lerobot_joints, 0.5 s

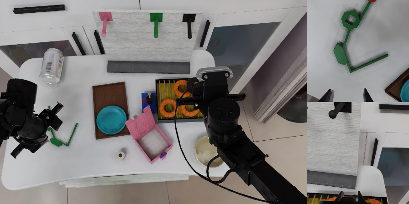R joints 31 89 67 8 23 8, 460 -122 195, 95 8 -30, 9 -100 0, 15. L joints 0 91 87 -70 -2 -49, 326 308 97, 10 1 -99, 77 -63 7, 35. Camera 158 12 761, 38 0 -93, 1 -100 0
{"right_j1.pos": 31.4, "right_j2.pos": 89.4, "right_j3.pos": 67.4, "right_j4.pos": 8.4, "right_j5.pos": 23.1, "right_j6.pos": 8.4, "right_grip.pos": 17, "left_j1.pos": 0.4, "left_j2.pos": 91.2, "left_j3.pos": 87.1, "left_j4.pos": -70.1, "left_j5.pos": -2.1, "left_j6.pos": -48.9, "left_grip.pos": 40}

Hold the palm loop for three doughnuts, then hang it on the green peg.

{"right_j1.pos": 31.3, "right_j2.pos": 89.6, "right_j3.pos": 67.5, "right_j4.pos": 8.8, "right_j5.pos": 24.5, "right_j6.pos": 8.7, "right_grip.pos": 0, "left_j1.pos": 3.3, "left_j2.pos": 95.2, "left_j3.pos": 87.6, "left_j4.pos": -71.2, "left_j5.pos": -1.6, "left_j6.pos": -56.3, "left_grip.pos": 39}
